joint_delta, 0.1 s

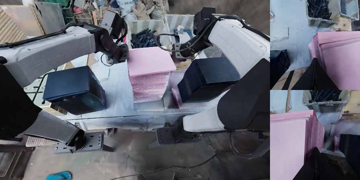R joints -8 82 72 -57 -19 -10, 329 -224 376, 41 28 -87, 15 -96 -23, 0. L joints -31 90 74 -39 2 -32, 346 14 367, 46 -32 -83, -8 -94 32, 1. Camera -66 -2 765, 50 -6 -86, -7 -100 3

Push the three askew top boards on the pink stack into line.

R468470483448500451501 L536453500431510548539
